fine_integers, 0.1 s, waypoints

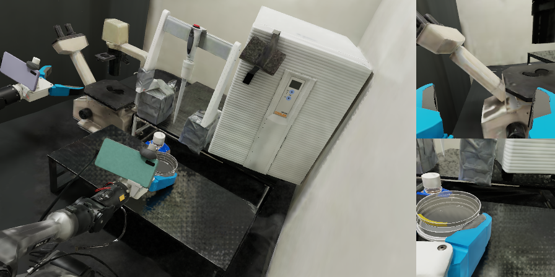R 370 -267 174, 97 2 -25, 2 -100 -1, 95. L 542 265 206, 100 0 1, 0 -99 -10, 147. Camera -252 -537 780, 81 19 -55, 39 -88 27
37032,-26654,17386,-24757,-127,-19101,9492,54211,26537,20640,-21568,1097,-21753,14720

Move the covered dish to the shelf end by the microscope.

36377,-22978,20283,-24238,-1372,-18803,8911,54209,26522,20670,-21562,1101,-21761,14720
